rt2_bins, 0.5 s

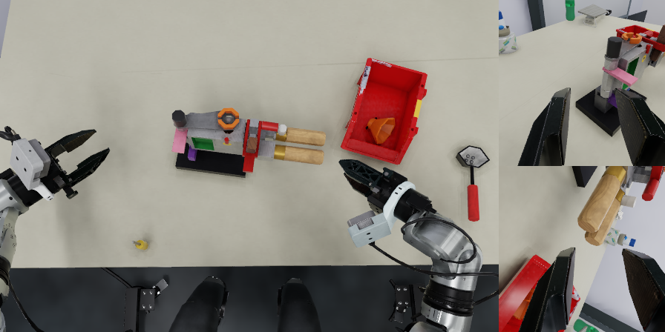R 326 -151 134, 54 71 -46, 23 40 89, 37. L 324 244 182, 68 -72 -12, -72 -69 0, 34. Camera 137 -6 823, 26 2 -97, 8 -100 0

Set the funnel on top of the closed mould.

0 153 109 117 58 110 135 141 128 128 128 128 128 128 146
